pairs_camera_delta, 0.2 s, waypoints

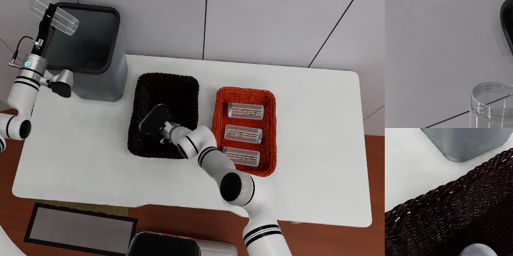R -112 -9 1126, -36 -15 92, 62 -77 12, 61. L -378 -305 887, 18 -93 31, -33 24 91, 51. Camera 1110, 0 -33 -94

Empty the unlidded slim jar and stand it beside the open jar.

R: rotation rx=+0.0 ry=+0.0 rz=-0.1 grip=+1 | L: position x=-1 y=+0 z=-1 rotation rx=-0.1 ry=-0.1 rz=+0.0 grip=-18
